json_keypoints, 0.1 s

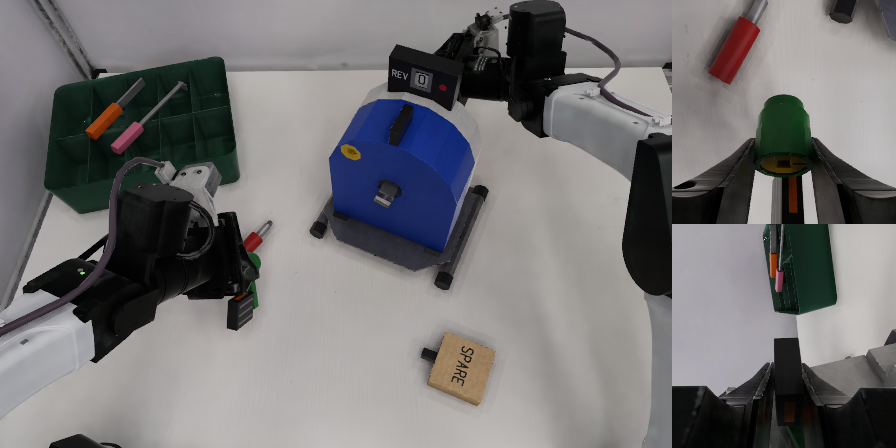R 528 -33 171, 39 89 -26, -10 -24 -97, 19. L 276 182 94, 63 -26 -74, -7 -96 28, 36. Camera -3 6 703, 50 7 -86, 4 -100 -5
{"right": {"points": [481.8, -138.9, 202.1, 530.1, -28.1, 189.8, 526.1, -37.3, 152.3]}, "left": {"points": [200.6, 212.9, 182.6, 273.7, 154.9, 102.2, 277.5, 208.6, 86.4]}}

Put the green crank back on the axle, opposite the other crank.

{"right": {"points": [481.8, -138.9, 202.1, 530.1, -28.0, 189.8, 526.1, -37.3, 152.1]}, "left": {"points": [197.0, 178.8, 185.6, 287.5, 127.2, 125.2, 288.8, 144.7, 115.5]}}
